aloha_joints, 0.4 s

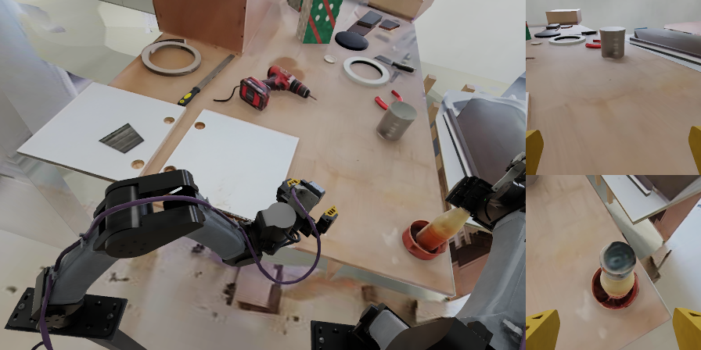R joints -38 60 65 -52 0 0, 229 -490 260, 55 -42 -72, -61 -79 0, 72. L joints -67 130 68 59 -29 -2, 296 -189 128, 79 -62 -4, -62 -79 1, 92. Camera -119 -17 706, 62 -5 -78, 8 -99 13
[-1.175, 2.264, 1.179, 1.033, -0.509, -0.040, 0.99, -0.666, 1.049, 1.139, -0.899, -0.006, -0.004, 0.77]

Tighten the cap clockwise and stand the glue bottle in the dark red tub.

[-1.175, 2.264, 1.179, 1.033, -0.509, -0.040, 1.00, -0.662, 1.031, 1.171, -0.965, -0.005, 0.000, 0.78]
